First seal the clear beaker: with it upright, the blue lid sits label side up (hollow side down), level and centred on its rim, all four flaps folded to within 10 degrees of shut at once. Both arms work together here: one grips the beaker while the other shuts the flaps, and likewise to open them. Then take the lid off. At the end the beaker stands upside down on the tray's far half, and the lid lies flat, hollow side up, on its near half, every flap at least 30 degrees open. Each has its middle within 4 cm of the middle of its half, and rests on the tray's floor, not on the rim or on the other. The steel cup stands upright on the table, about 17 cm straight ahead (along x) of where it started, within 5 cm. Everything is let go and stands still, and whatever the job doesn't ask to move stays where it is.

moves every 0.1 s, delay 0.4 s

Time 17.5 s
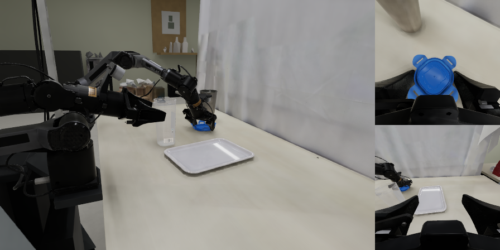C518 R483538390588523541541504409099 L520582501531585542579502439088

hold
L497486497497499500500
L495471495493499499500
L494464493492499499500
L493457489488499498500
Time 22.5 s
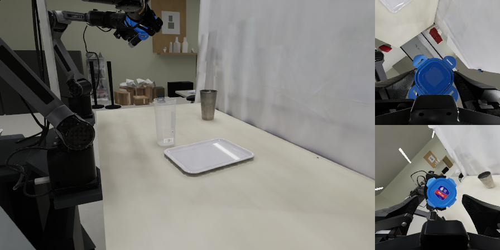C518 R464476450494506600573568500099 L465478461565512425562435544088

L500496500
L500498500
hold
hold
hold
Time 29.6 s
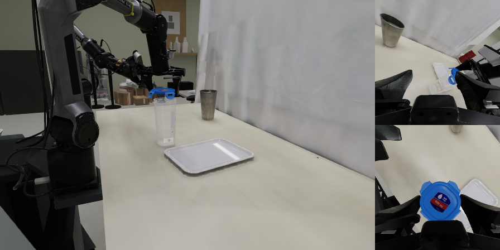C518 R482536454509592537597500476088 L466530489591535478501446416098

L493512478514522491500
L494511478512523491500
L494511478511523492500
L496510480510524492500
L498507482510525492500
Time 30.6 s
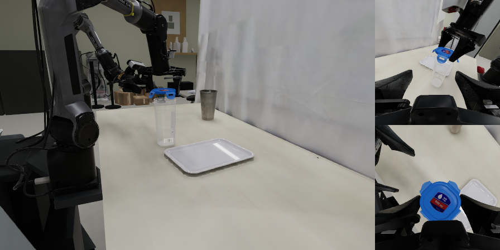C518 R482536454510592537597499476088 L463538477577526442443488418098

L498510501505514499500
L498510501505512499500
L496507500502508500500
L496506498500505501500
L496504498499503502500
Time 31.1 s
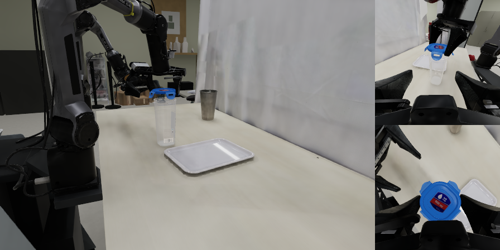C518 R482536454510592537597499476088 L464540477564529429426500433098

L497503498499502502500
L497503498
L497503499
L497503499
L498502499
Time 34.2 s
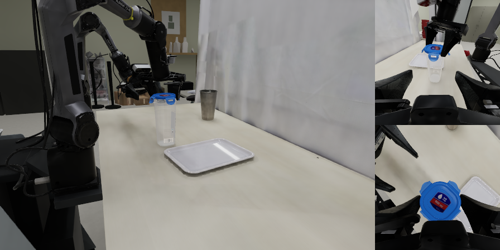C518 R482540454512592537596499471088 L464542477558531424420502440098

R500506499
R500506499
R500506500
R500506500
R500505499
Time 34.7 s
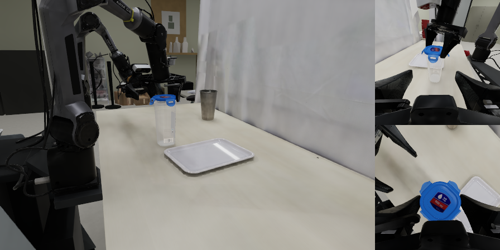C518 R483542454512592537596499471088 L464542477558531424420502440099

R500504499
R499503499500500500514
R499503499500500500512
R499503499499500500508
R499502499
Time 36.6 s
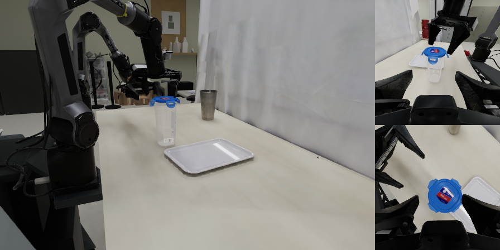C518 R477536452510590543596503472098 L464542477558531424420502440099

R466496511519501504500
R465502511520503504500
R471503510518504503500
R476511507518508503500
R479517504518512502500
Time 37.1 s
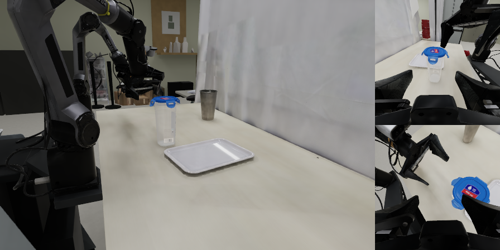C518 R462534454501581559596516476098 L464542477558531424420502440099

R486515503515511501500
R494516500515513499500
R501508500511510497500
R506517496510514494500
R514521492508518491500
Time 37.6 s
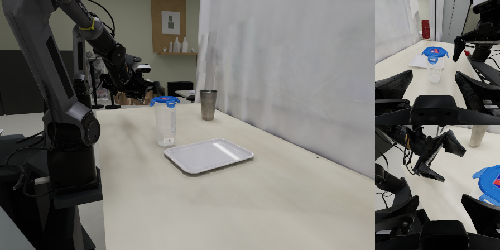C518 R449542455502567574593525474098 L464542477558531424420502440099

R520523488508521489500
R529517487508523487500
R533511487507524487500
R535506488505523486500
R534503488504523487500
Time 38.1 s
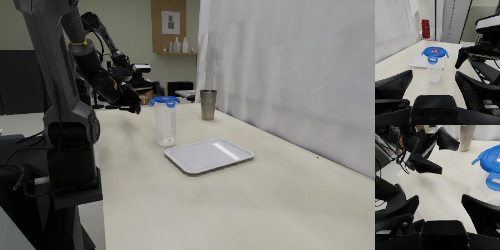C518 R448551453519556580590523463098 L464542477558531424420502440099

R525501491502517490500
R522500491501516492500
R520500493501515493500
R519499494501515493500
R515498496501511494500
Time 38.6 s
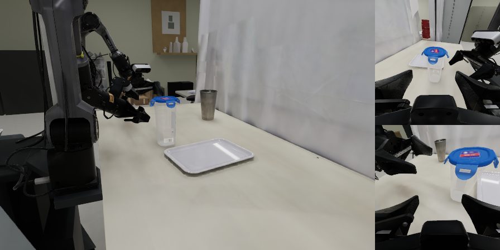C518 R458556449550546573579511439098 L464542477558531424420502440099

R512498497501510495500
R511498497501509496500
R511498497501510496500
R511498496500510496500
R511499496500510496500
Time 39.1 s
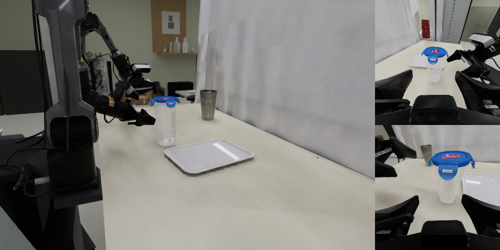C518 R465558446565541563568505427098 L464542477558531424420502440099

R510499497500508496500
R507498498500505497500
R505496499500503497500
R504496500500503498500
R503496500501502498500
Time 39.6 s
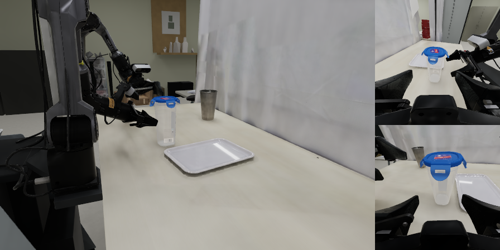C518 R468559445574539555559502420098 L464542477558531424420502440099

R503497500
R503497500
R503497500
R502498500
hold
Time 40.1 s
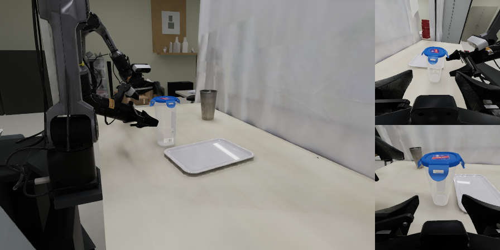C518 R468559444575538553557501418098 L464542477558531424420502440099

hold
hold
hold
R506511504500502500500
R511520507
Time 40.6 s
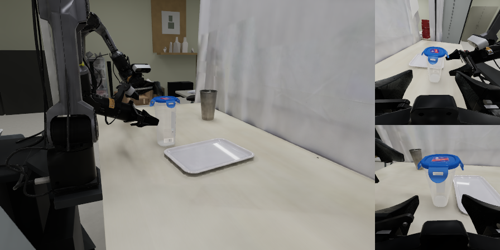C518 R469558444576537553557501418098 L464542477558531424420502440099

R511520508500502500500
R511516510
R511512510501501500500
R511511509
R509508508
R508505507
R507503507
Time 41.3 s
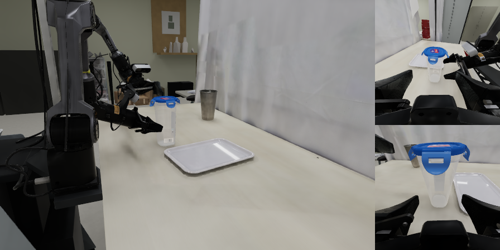C518 R473565446578537550554500416098 L464542477558531424420502440099

R507503506
R507502506
R507502506
R506502506
R504502504
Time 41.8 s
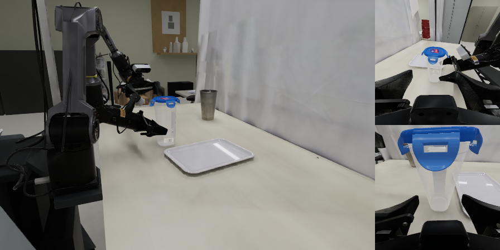C518 R476568449579537549553500415098 L464542477558531424420502440099

R502501502
R501501501500500500491
R500501501500500500491
R500501501500500500482
R500500501500499500482
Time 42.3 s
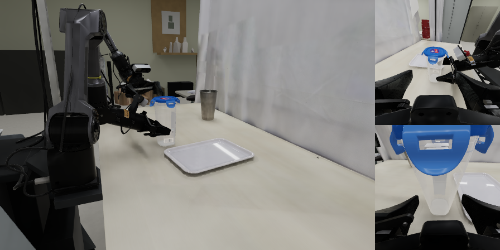C518 R478568451579537550553500415098 L464542477558531424420502440099

R500500501500500500482
R500500500500500500482
R500500500500500500482
R500500500500500500482
R500500500500500500491
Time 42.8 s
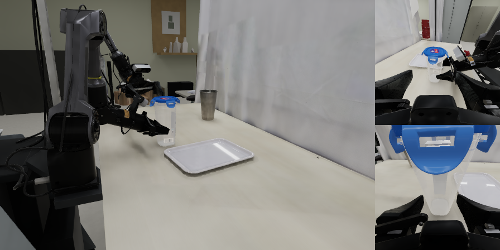C518 R479569451579537550553500415072 L464542477558531424420502440099

R500500500500500500491
R500500500500500500491
hold
hold
hold
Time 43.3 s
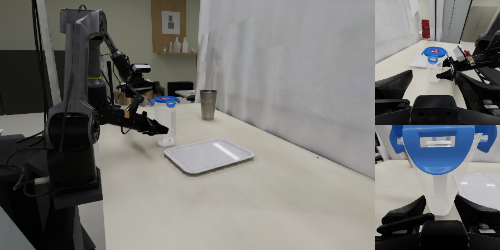C518 R478569451579537550553500415065 L464542477558531424420502440099

R501495501500498500490 L502500499
R501491501 L504499497499498500500
R501490504500492500490 L509498493499496499500
R501491506500487499490 L515497489498493498500
R501494508499485499490 L517498488498491499500
R499496508500486500490 L517499490499491499500
R499497507500488500490 L515499493499492499500
R499497506501490500490 L512500494500494500500
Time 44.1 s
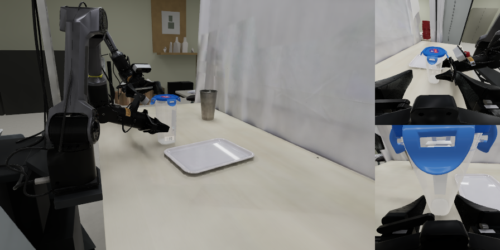C518 R479567452577537553557501418065 L465541475559529425421502438099

R499499505501491500490 L511501495501496500500
R499500505501491500490 L510501495
R499500503501493500490 L509500497
R499502502501496499490 L509499497
R500504501 L509499496
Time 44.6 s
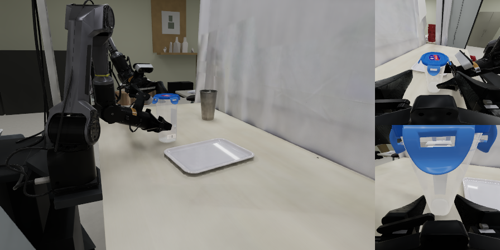C518 R480567455567537564570499428065 L470541471566526430427501432099

R501503500 L509499497
L507499499
L506499500
L505499500
L505499500
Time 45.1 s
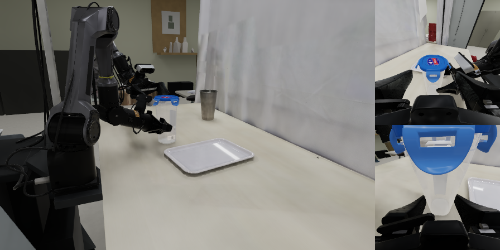C518 R480569456562537569574500433065 L472541469566527430427500431099

L504499501
L503499501
L502500500
hold
hold
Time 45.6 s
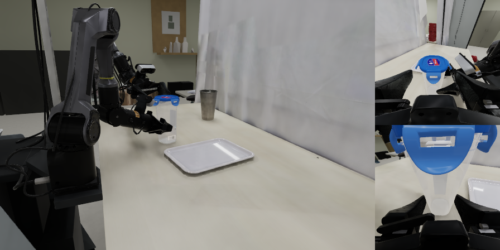C518 R480569456562536569574500433065 L472541469567527431428501431099

hold
hold
L508494491499499500500
L515489482499498500500
L514490484
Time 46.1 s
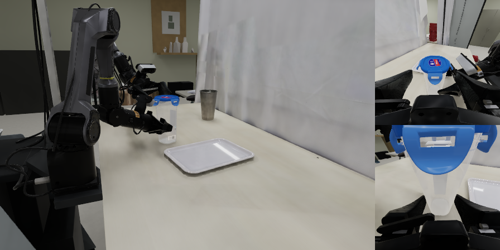C518 R480569456562536569574500433065 L473541469567527431428502430099

L515495485499497501500
L515499486
L513500487
L510505491
L507509495
L505511497
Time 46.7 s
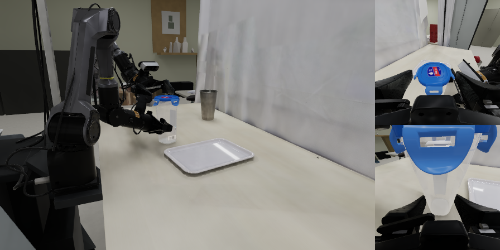C518 R480569456562536569574500433065 L478539463568527432429503429099

L503509498
L502507498
L500506498
L500505498
L500505498
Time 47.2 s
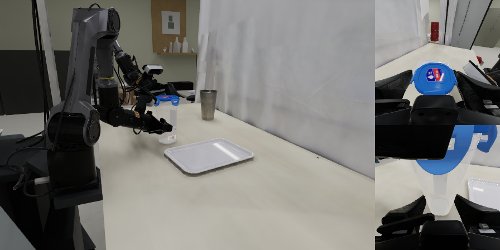C518 R480569456562536569574500433065 L482542460569529434430501428099

L499503498
L498500498
L498498499
L498497499
L498497499
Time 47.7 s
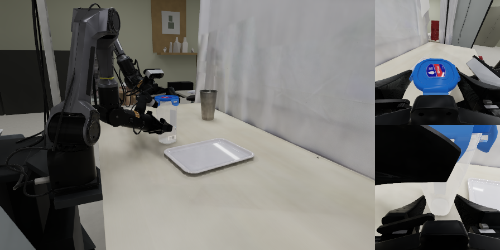C518 R480569456562536569574500433065 L483546460569529434430502428099

L498497499498501499495
L498498499498501500495
L498499500499500500493
L499500500499500500493
L499500501500500500493
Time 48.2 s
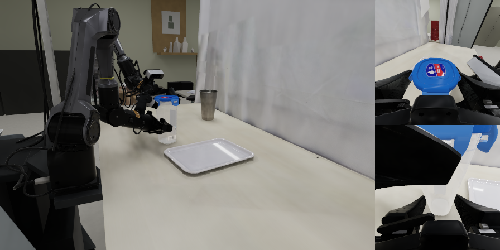C518 R480569456562536569574500433065 L483546459569528434430502428098

L500500501500500500493
L500500500500500500495
L500500500500500500495
L500500500500500500506
hold
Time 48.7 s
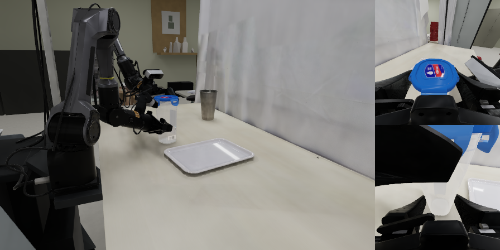C518 R480569456562536569575500433065 L482546459569527433430501429091

hold
hold
L500500500500500500514
L500500500500500500509
L500500500500500500506
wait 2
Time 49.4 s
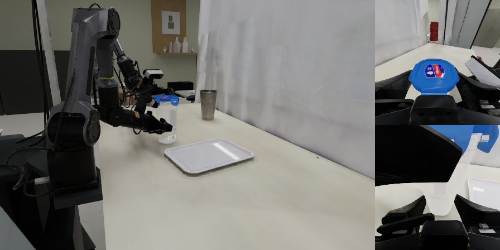C518 R480569456562536569575500433065 L482546459569527433430501429092

hold
R500500500500500500515 L490504511
R500500500500500500515 L479507521
R500500500500500500510 L479506521
R490498488499500501513 L478505521501502499500
R480496477498500502513 L478506522502503498500
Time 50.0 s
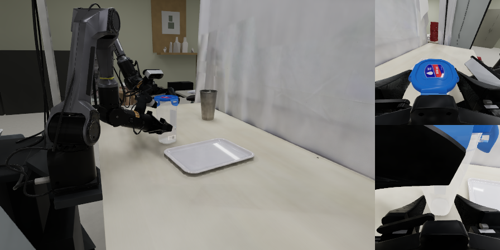C518 R480569456562536569575500433067 L482546459569527433430501429099

R480496478498500502507 L482505519501502498500
R481490477499500501509 L486515515503505499500
R482482478500501501508 L490525513504507501500
R485471482502502499500 L497535506505507503500
R491465487502503498500 L503538498505506503500
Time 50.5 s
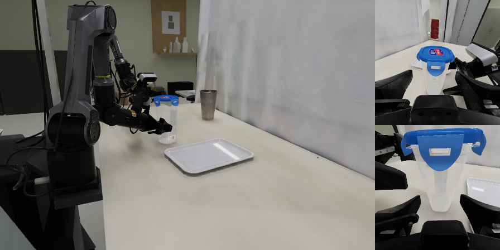C518 R477567453562537570575500434090 L473550469568529433430500429099

R495473492501503498500 L507528496504504501500
R499476497501503497500 L512519489502503499500
R501478503501502497500 L515513485
R501477507502502497500 L516509483
R499483507 L513506487
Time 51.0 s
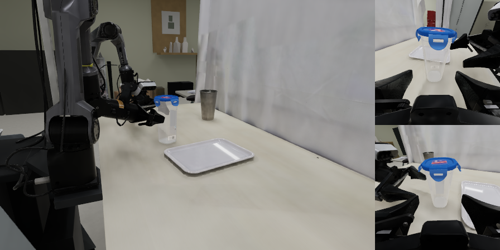C518 R472555446564532570573502432098 L470561472563534430425500433099

R501489508 L512503489499500498500
R503493509500500500500 L511502490
R503495510 L510501490
R504495509 L509500491
R503496509 L508500492499500499500
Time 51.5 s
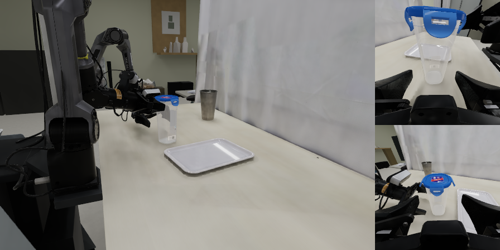C518 R473546447569526568570501429098 L475567467561535429424501435099

R502496510 L507500493
R502496510500498500500 L507501494499500499500
R501496509 L507500494
R500498507 L506500495499500499491
R498500506 L504499496499500499491
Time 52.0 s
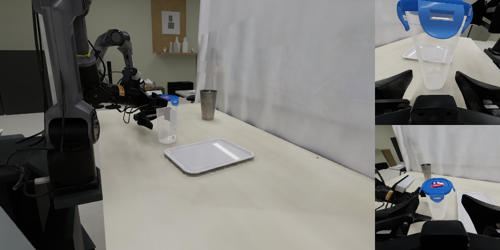C518 R475543449570525567569501428098 L477568464561534428424501435099

R497501505 L503499498499500499482
R497501505 L503499498499500499482
R497501505 L503499498500500499482
R497501505 L503499498500500499482
R498501504 L502499498500500500482
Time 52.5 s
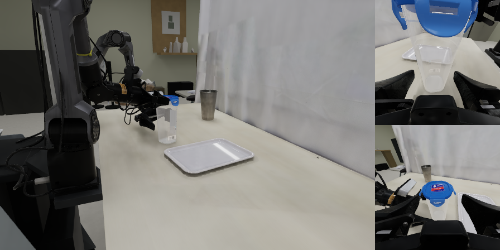C518 R476542450570524568569501428098 L478568463561533428424501435088

R499501502 L502499499500500500482
L501499500500500500491
L501499500500500500491
L501500500500500500491
hold
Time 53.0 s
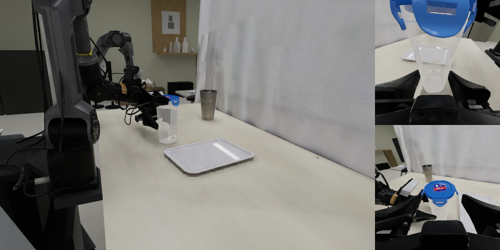C518 R476542451569525568570501429098 L479568463562532428424501435065

hold
hold
hold
R509495508500501499500
R517490516
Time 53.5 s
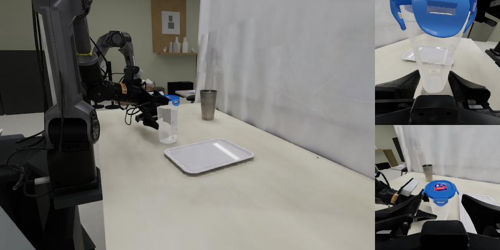C518 R476542451568525569571501429098 L479568463562532428424502435065

R515491514
R514498515
R514503515
R512504513499500500500
R508508510
R505512506
R504513504
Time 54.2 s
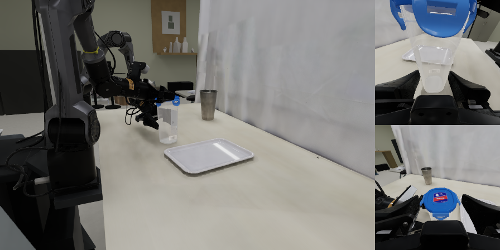C518 R481539456569524568570501428098 L479568463562532428424502435065

R503510503
R502508501
R502509500
R502509500
R501509499
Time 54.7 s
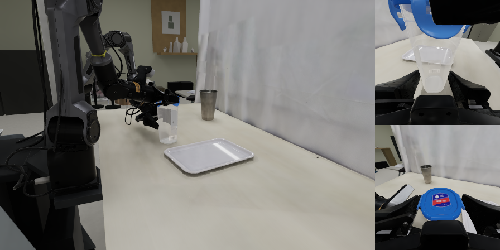C518 R484543460569525568570500429098 L479568463562532428424501435065

R501506498
R501504498
R501503497
R500503497
R500502497500501500495
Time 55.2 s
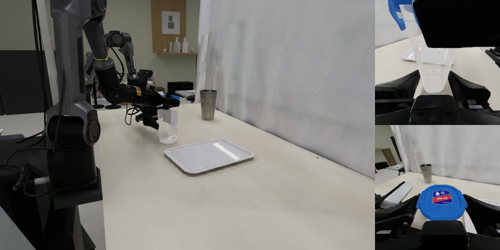C518 R484546461569525568570500429098 L479568463562532428424501435065

R500502497500501500495
R500502498500501500493
R500502498500501500493
R500502498499501500493
R499502499499500501493
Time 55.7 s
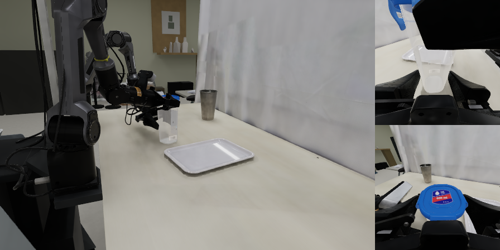C518 R485546461569525568570501428095 L479568463562532428424501435065

R499502499499500501495
R499502499500500501495
R499501499500500501506
hold
hold
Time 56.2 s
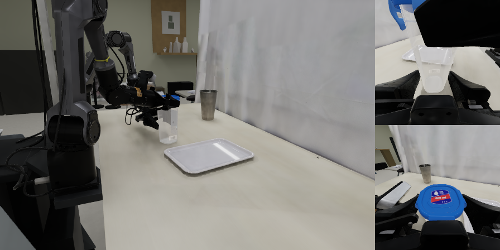C518 R485546460570524567569500428091 L479568463562532428424502435065

hold
R499501500499500500514
R500501500499500500507
hold
R501498502
R501497502
R501497502
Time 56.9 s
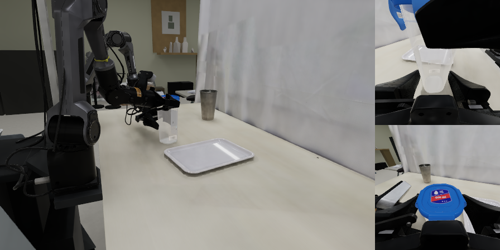C518 R485547460570525567569500428095 L479568463562532428424502435065

R495498496
R490498492
R488499488
R493497490
R495496491
R496495492
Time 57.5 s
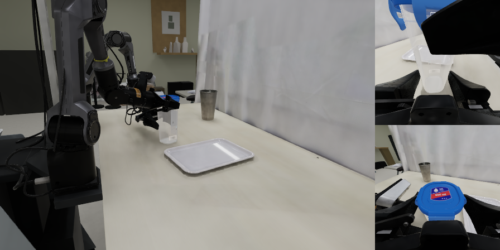C518 R484548459569526567569500428097 L479568463562532428424502435065

R495496492
R495496492
R495496492
R495496491
R497496493
